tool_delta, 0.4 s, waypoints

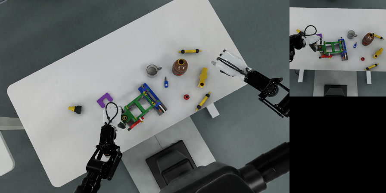R 324 1140 253, -35 92 -15, -73 -18 66, 32, tips -67 131 180, -67 178 195, -65 125 143, -84 131 131, -103 137 120. L -95 1250 36, 53 85 -3, -25 18 95, 41, tips 38 108 195, 41 181 210, 45 124 155, 66 127 146, 87 134 139. Camera 1395, 0 99 11, 100 0 0

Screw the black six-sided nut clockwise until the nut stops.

R499500500501500500504t500501499i500498500 L501498500485495475459t500504500i501493500
